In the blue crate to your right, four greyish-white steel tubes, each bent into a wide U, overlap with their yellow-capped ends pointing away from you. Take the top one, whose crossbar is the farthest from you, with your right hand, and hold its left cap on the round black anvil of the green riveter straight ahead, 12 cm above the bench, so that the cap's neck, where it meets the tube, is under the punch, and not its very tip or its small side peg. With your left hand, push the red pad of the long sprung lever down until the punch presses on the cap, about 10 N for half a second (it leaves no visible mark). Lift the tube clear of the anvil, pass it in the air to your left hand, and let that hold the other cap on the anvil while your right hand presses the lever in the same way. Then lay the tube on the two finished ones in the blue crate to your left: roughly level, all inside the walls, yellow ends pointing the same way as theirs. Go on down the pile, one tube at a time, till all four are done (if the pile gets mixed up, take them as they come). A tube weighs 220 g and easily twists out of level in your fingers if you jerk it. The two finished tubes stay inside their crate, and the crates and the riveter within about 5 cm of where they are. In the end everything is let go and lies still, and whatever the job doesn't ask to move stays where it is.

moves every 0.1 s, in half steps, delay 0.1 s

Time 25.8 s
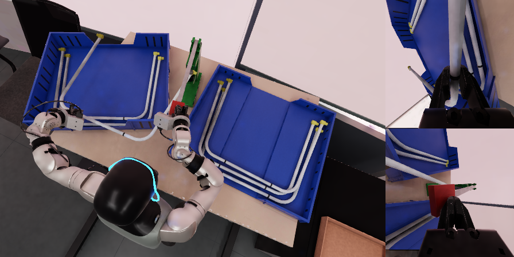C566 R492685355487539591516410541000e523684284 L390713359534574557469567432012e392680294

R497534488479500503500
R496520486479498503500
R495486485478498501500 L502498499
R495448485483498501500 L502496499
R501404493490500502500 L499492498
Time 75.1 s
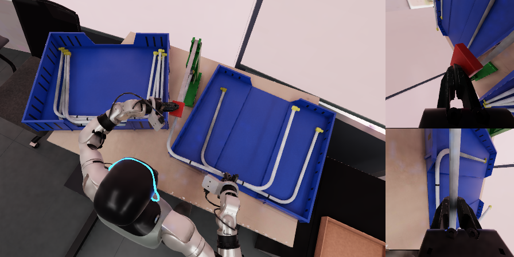C566 R540712294508573568527433569013e532686218 L493685352589539522459591506000e417682318

L487548501492498517500
L487548501492498517500
L487548501492498517500
L487548501492498517500
L487532501493496519500
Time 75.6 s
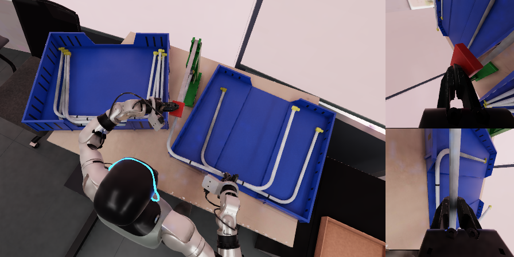C566 R540712294508573568527433569013e532686218 L493685352590539521459591506000e417681318

L487520500493496519500
R500500500 L487482500494496516500
R500498500 L487446500495496513500
R496492502 L491402504496498506500
R493486503 L494374507
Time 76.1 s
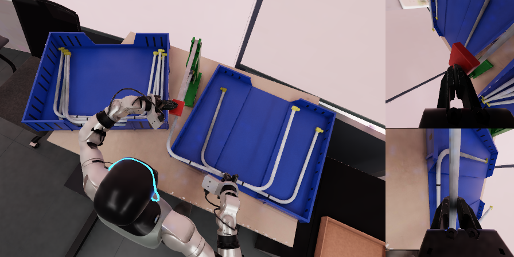C566 R540713294508574567527434570013e532685218 L492679352585547522451587504000e419677320

R482482508 L490378511501502502500
R473482512 L487394515504506505500
R472484526504496500490 L475424518517514508514
R479488536507496501490 L464450523526520510513
R494490555511496499490 L459494532532520512519
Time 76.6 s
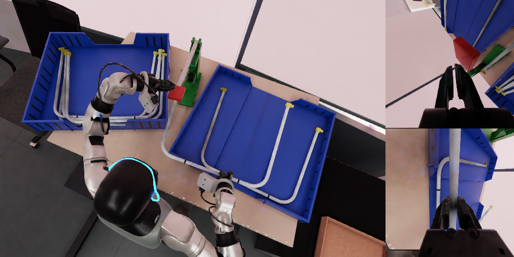C566 R535710296506575566525435572013e534684221 L489653354586546521451586514008e426663322

R502494567511498499490 L462526537531516515510
R512500574509500500490 L467572548522502519509
R514504575507502501490 L473596552514492520505
R512506576504504500490 L476614557507484521507
R510504579506506499490 L479612560508480518505
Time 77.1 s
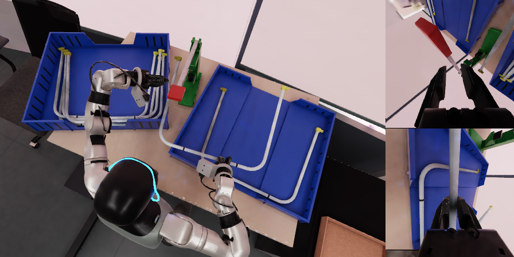C566 R534709311503571570522431569013e540684235 L482664364582551526443577529027e428661322

R501500583505508498490 L479600556505476515507
R492498583504512498490 L479586551502472514505
R480490591503516497490 L479556536497468508500
R474488593502520495490 L478536523491462504500
R469486600502522495490 L477514508486458498500
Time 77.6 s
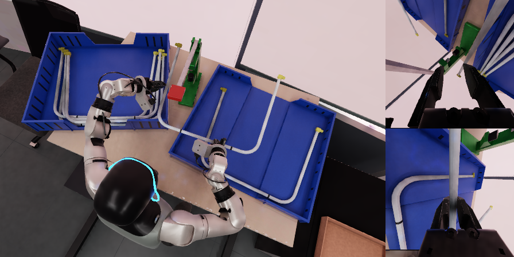C566 R529710330505571571525431568013e539688256 L476686375568561541429570514035e424671322

R468484603504524494490 L478498499482456495500
R474482598506524493490 L474492496481454493500
R480478591506522493490 L474492496479452492500
R488476576508518494490 L472496497481454493500
R493472567508516494490 L475496498482458495500
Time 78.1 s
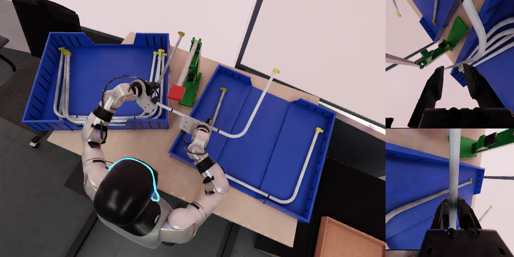C566 R519710350514573567532433567013e527687279 L470689375553567552432570479035e420678320

R499470547510510493490 L481498498487470495500
R502470532511506495490 L487498500492480497500
R502470519511502495490 L493498499497490497500
R497468517512500497490 L497496499
R497464517512500497490
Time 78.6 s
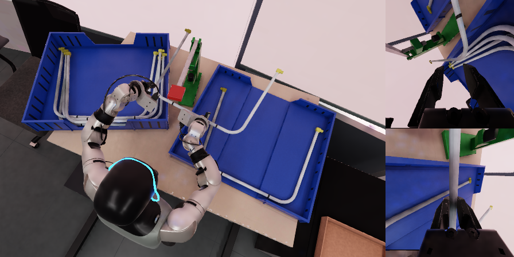C566 R519711355519574565536433565013e521685285 L467689375545571555439569461035e419679320

R495464518512500497490
R495464518512500497490
R496466515512498497490
R499474512510500498490
R499484507505500498490
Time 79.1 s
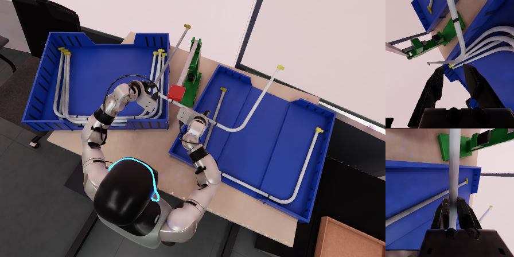C566 R518708356519571567535431563013e521684286 L467688375545570555439569461035e419679320

R500490504
R501494502
hold
hold
hold
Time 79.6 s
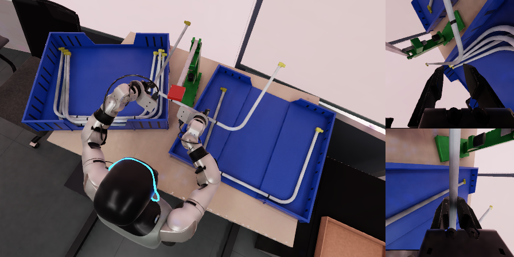C566 R518707357520570569534429562013e520684286 L467688375545570555439569461035e419679320

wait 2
L509510505497496499500
L518520510496492495500
L529538511490482487500
L537546509487476482500
L534548498484470479500
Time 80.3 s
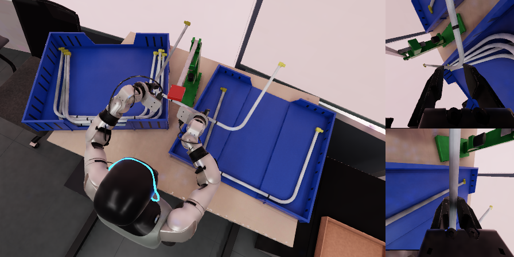C566 R518707357520570569534429562013e520684286 L471693376545571555445570454035e422682320

L527540488484468479500
L529536496490476483500
L533538509494484487500
L537540518498492496500
L540540519
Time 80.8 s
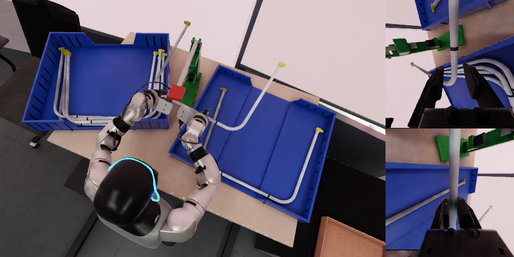C566 R518707357520570569534429562013e520684286 L479703375546570555464571439035e429689320

L540526515
L536520508
L524510504
L514502502
L507496501503500501465
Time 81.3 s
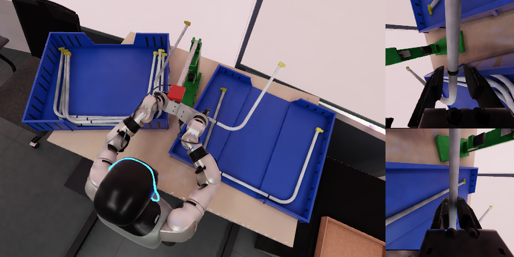C566 R518707357520570569534429562013e520684286 L486710377544571555465570437035e436689320

L507494501504502500465
L506494499504502500480
L506494499503502501489
L506494499503502501489
L504496500503502501489
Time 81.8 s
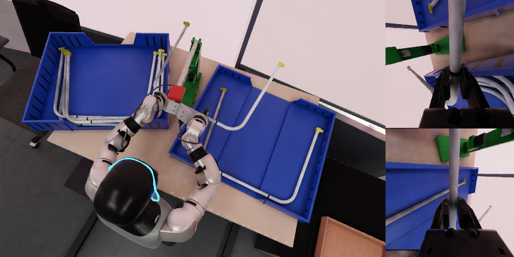C566 R518707357520570569534429562013e520684286 L486709377544571556466570438012e437689320

L504496498
L504498498
R500500500501500502517 L504498498
R498502501500500500517
R498502501500500500512
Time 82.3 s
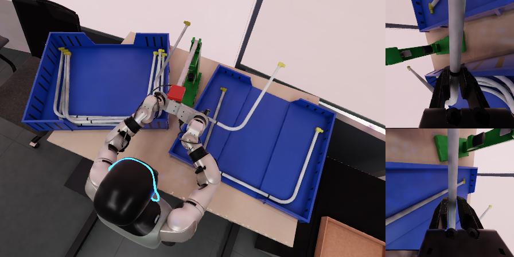C566 R518706357521569569534429561022e520684286 L487709377544571556465570438012e437689320

R497506497 L501496502
R497506497 L501496502
R497506497
R497506499
R495498489
R494490481
R491468460498498501500 L496498502
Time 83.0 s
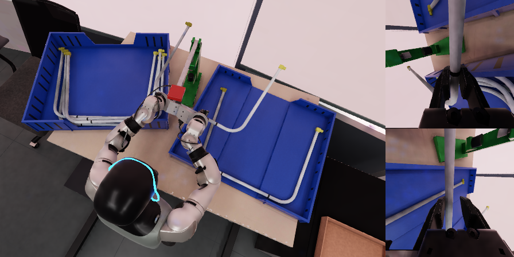C566 R517705357520569570533428561028e522683285 L487709377544571555464570438012e437689320

R492450444 L496498502
R500430428507488501500 L480498496
R505424419512476503500 L464498492
R504410437518466505500 L440496483498496501490
R489400461520460506500 L429494475498496501490
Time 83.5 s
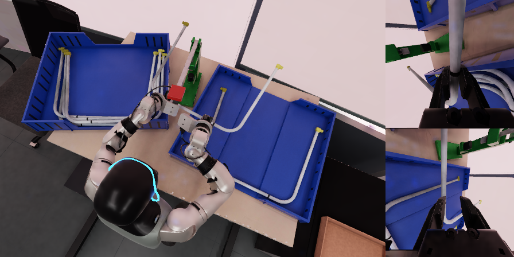C566 R519691344515565575528425559028e531678279 L482710376543571556465570439012e432691319

R462386500519466509480 L408492467498494501490
R446378527516474510480 L393490463498494501490
R433378546512482512488 L385486460497496499490
R435390551506486513500e449420547 L382482459499496498490
R436422547502490510494e447430537 L388480461499496498490
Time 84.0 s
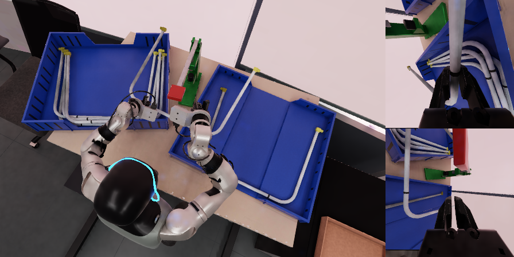C566 R507662347493551586518416551005e530668281 L458710368538574556466567435012e413692312

R438450542501492506500 L394478465501496497490
R444492528496494502500 L398478469501496497490
R452510515497496499500 L397478472503494497490
R470520507 L398476474504494498490
R485516505 L400476473504494498490
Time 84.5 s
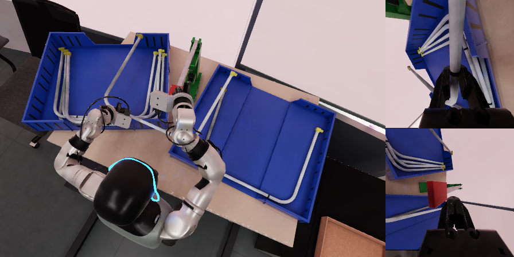C566 R492653353486548586514415550000e520658287 L434710360535576555468565431012e396689297

R496510502 L402474468504494500490
R501506502 L403482461502492499490
R503504503 L413484458501492502490
R505504502 L424486460501492502490e484490446
R505504502 L446488463e486488456
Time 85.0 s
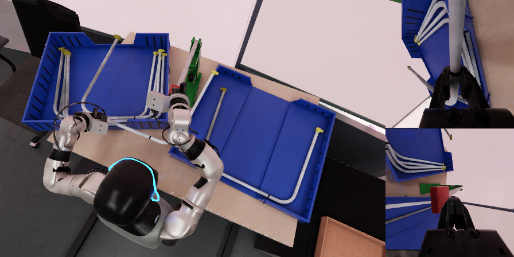C566 R490654353486548586514414550000e518658288 L414707352532575558471566431012e391690283

R505504502 L462492465
R505504502 L479494479
R504504500 L487500486
R503504501 L492502493
R503504501 L492506493494496501490
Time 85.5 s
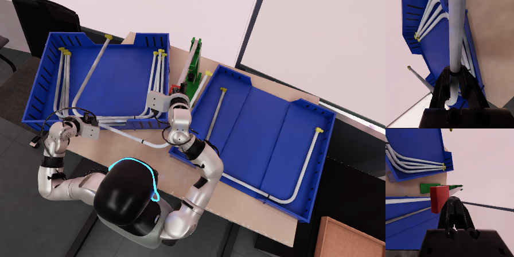C566 R490654353486548586515415550000e518658288 L409705347531573560471568432012e390689278

L492506493494496501490
L493508494494496501490
L494504496
L497502497
hold
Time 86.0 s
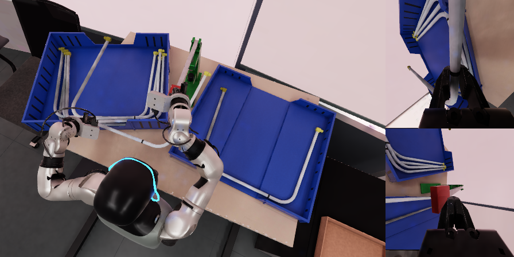C566 R491654354486549586515415550000e519659288 L408705346530575559472566430012e389689277

hold
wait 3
L503504501
L504508500
L500514500
L494518501500498500490
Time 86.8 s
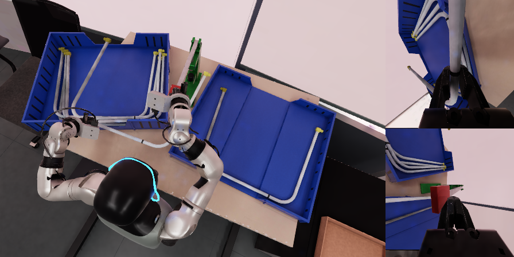C566 R491654354486549586515415550000e519659288 L408706346530575559472566430012e389689277

L476518504
L462516508
L450512512
L447506513
R500510500 L450504512
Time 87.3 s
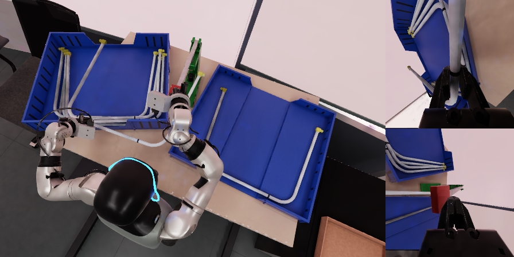C566 R491654354486549586515415550000e519659288 L401709348529576558473565429012e389688277

R501520502 L458506510
R502544499 L471510509
R501562497502500499500 L480516505
R497582493 L492516501
R493592490 L498512501
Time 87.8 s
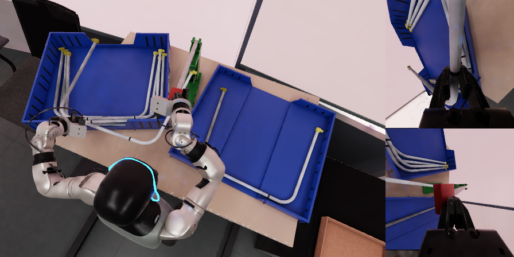C566 R492664354486549586517415551000e521665288 L394711350529575559474566429012e389687280

R493594490 L500510500
R492594493 L501508497
R490582498 L501508497
R489568501 L501506497
R490552502 L501506497
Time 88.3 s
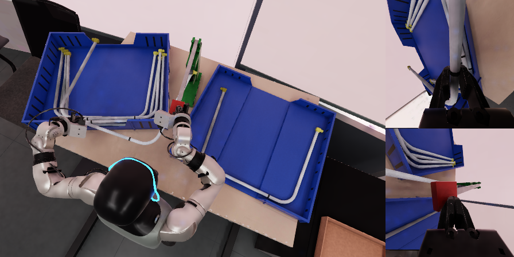C566 R492684353488548587517415550000e523680285 L394711350530574560474567430012e389687280

R492548501 L501506497
R489550496492496501500 L501506497
R490550493486496502500 L501506497
R491550491481496502500 L501504497
R491550489480496500500 L501504497
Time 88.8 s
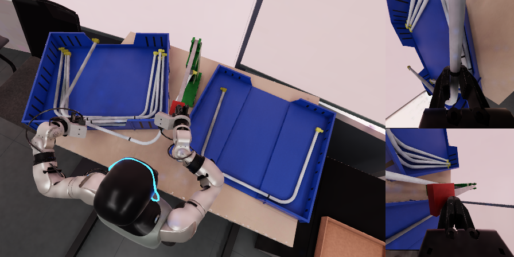C566 R492685355487540591516410541000e523684284 L394712350530574560474567430012e389687280

R492550488481498502500
R492550488481498502500
R492548488479498503500
R492550486479498503500
R492550486479498503500
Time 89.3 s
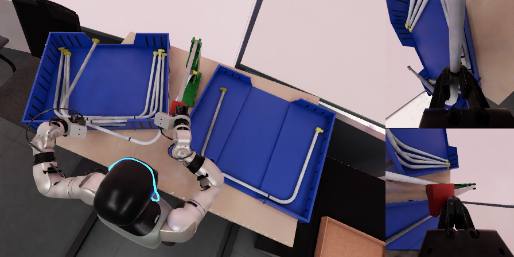C566 R492685355487539591516410541000e523683284 L394712350530575560474566430012e389687280

R492550488479498503500
R492550488479498503500
R492548486479498503500
R492536486478498501500
R493522484478498501500
R492486482478496501500 L500498500
R493450484484496503500 L500494500
R496404491492498501500 L496490502
R498378496 L494486501
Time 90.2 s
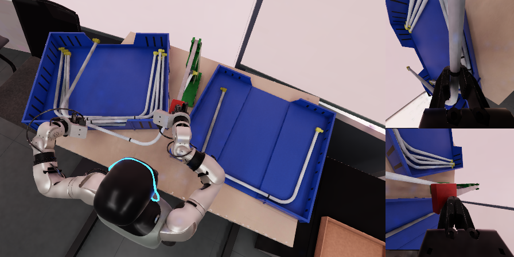C566 R492679353487548587516415549000e523677286 L394712350530575559473566430012e389687280

R508374494494502507500 L483482501501496497490
R516378491492502512500 L476480500501494497490
R533404472493506519517 L467478500503488497490
R548426456493506523517 L462478500503484497490
R565480435498506519513 L463478506505478496490
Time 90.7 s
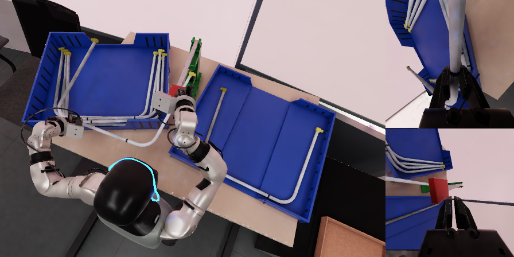C566 R496651350486548587524416550010e523660285 L391710348529576558473565429012e389685280

R568522423498502514500 L466476511506476495490
R568570412499498503500 L474476521508472494490
R562586410499494498500e577574399 L481478531510472493490
R560590409502492495500e562580381 L484484542510470493490
R554584412504490494500 L485490549510472493490
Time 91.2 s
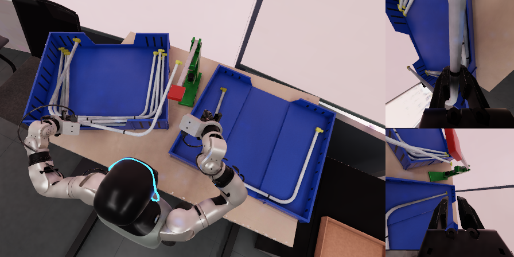C566 R517664333488551585534421552018e538670268 L385708350520576562484564425012e389685281

R550574418506488493500 L484492558509472496490
R556560424509490491500 L481496564509474496490
R559554427513492490505 L478502563508474494490
R565558426513494490505 L480506557506476495490
R575566424511496491505 L482516548504478498490
